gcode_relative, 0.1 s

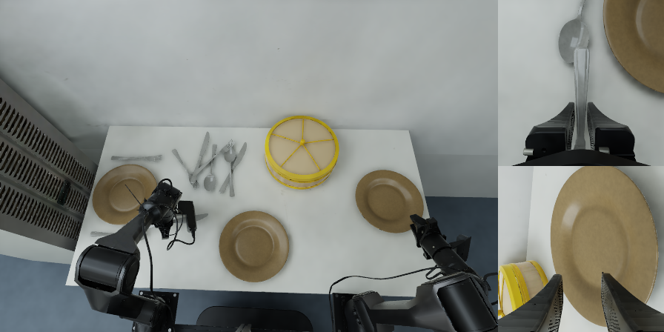R 247 -488 102, 81 10 -57, -54 -23 -81, 28. L 254 301 56, -7 32 -94, 98 21 0, 14. Camera 12 -1 990, 43 2 -90, 1 -100 -2

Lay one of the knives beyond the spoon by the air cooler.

T1 G91 G1 X0.0 Y0.0 Z0.0 A0.0 B0.0 C0.0 S28.3
T2 G91 G1 X-2.5 Y7.3 Z1.0 A0.1 B0.1 C-0.6 S0.0
